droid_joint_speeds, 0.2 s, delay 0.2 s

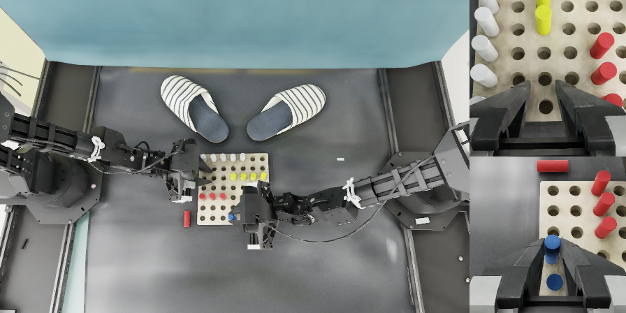R joints 14 15 34 48 -13 -40, -82 14 51, -2 76 -65, 100 3 0, 12. L joints 5 5 56 11 -16 -7, 25 88 29, 1 -70 -71, -100 -2 0, 22. Camera -156 2 783, 30 2 -95, 2 -100 -1

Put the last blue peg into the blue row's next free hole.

[-0.01, 0.01, -0.02, 0.12, 0.02, -0.11, 1.00, -0.03, 0.00, 0.01, -0.21, -0.01, 0.18, 0.67]
